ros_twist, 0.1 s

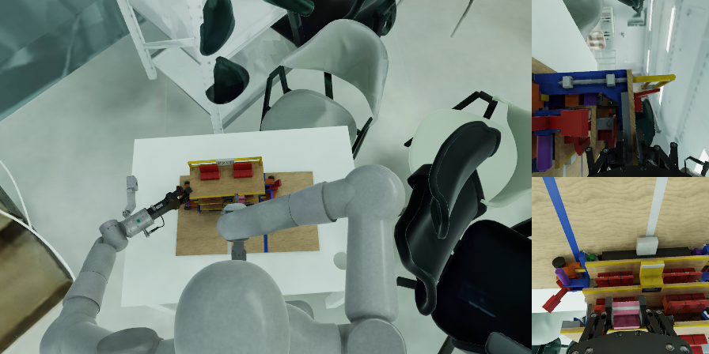R 433 21 118, 48 0 -88, 1 100 0, 29. L 487 182 124, 50 -87 0, 1 0 100, 15. Camera 18 -35 1278, 40 -2 -92, -7 -100 -1

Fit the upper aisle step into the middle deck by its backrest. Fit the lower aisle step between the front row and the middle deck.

right_twist: {linear: {x: 0.003, y: 0.031, z: 0.004}, angular: {x: 0.00, y: 0.00, z: 0.00}}
right_gripper: {position: 0.000}
left_twist: {linear: {x: 0.000, y: 0.000, z: 0.000}, angular: {x: 0.00, y: 0.00, z: 0.00}}
left_gripper: {position: 0.000}
